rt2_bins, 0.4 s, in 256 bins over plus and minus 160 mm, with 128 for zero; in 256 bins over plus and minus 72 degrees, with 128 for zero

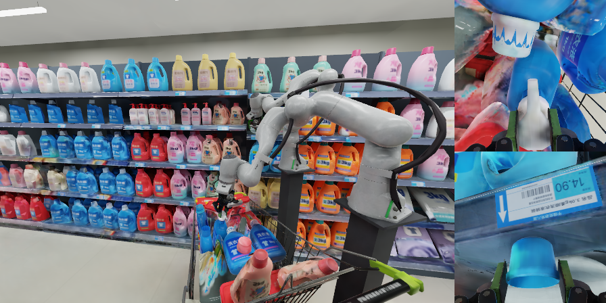R 100 -590 1259, -37 -44 -82, 77 -64 0, 53. L 561 -59 847, 10 -5 -99, 95 29 8, 31. Camera 734 706 1394, -24 -94 -23, -97 25 0

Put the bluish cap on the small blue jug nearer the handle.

0 140 141 147 128 128 128 215 128 127 116 128 128 128 254
